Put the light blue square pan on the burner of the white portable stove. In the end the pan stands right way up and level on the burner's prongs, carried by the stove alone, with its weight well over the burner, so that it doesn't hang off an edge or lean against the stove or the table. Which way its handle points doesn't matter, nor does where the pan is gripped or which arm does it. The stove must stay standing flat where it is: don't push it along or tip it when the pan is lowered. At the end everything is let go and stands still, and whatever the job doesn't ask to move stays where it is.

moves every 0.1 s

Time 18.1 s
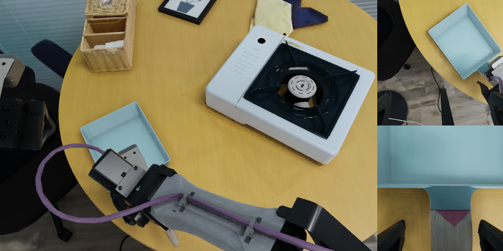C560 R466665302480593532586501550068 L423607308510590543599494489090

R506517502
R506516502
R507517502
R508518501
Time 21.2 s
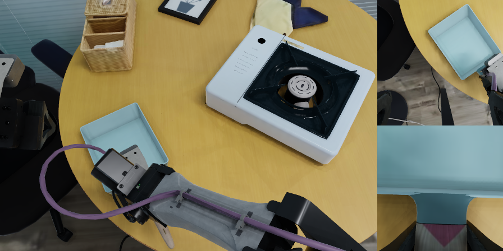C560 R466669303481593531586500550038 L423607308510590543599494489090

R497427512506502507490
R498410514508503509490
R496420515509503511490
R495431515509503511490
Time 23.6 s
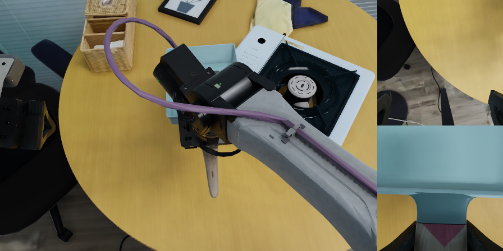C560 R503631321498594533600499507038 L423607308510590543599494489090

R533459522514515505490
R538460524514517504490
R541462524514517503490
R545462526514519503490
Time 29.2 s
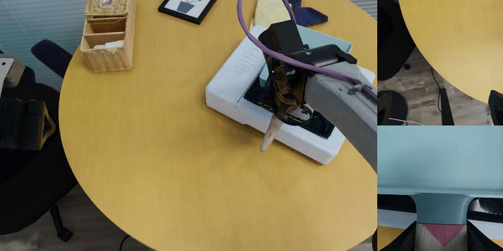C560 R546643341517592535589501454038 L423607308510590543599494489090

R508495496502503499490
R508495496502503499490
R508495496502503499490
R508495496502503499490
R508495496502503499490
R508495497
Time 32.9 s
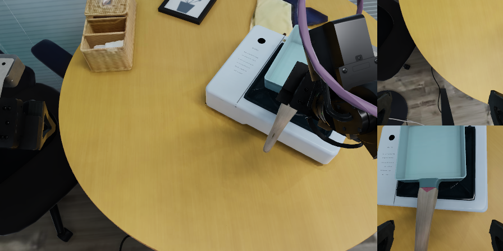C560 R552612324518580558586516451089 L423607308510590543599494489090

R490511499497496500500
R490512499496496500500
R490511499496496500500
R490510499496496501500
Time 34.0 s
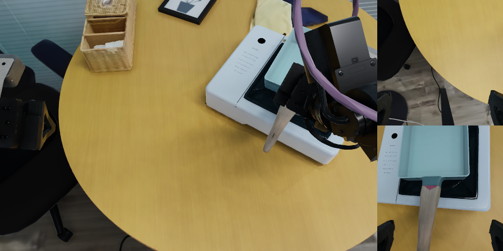C560 R551613324517580558586517452089 L423607308510590543599494489090

R496509499497498500500
R496509500497498500500
R497509500496498500500
R497508500497499500500
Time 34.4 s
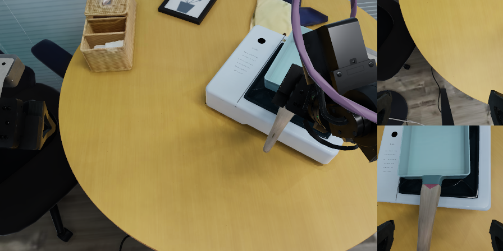C560 R550613324516580558586517452089 L423607308510590543599494489090

R497507500497499500500
R497507500497499500500
R497507500497499500500
R497507500497498500500
R497507500497498500500
R497507500497498500500
R497507500497499500500
R498507500497499500500
R498507500497499499500
R498507500497499499500
R498507500497499499500
R498506500
R498506500
R498505500
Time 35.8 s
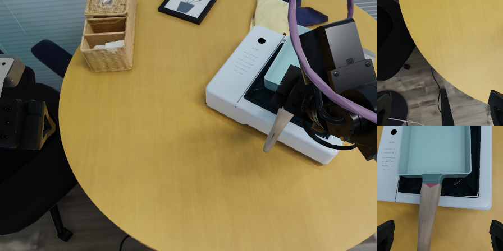C560 R550614324516581557587516452089 L423607308510590543599494489090

R499504500
R499503499
R499503499
R499503499
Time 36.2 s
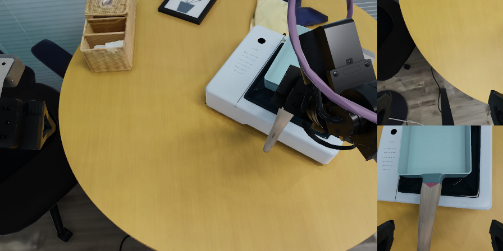C560 R550614324516581557587516453089 L423607308510590543599494489090

R499503499
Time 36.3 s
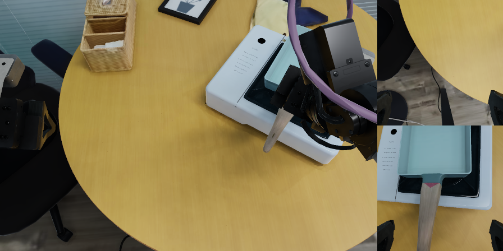C560 R550614324516581557587516453089 L423607308510590543599494489090

done
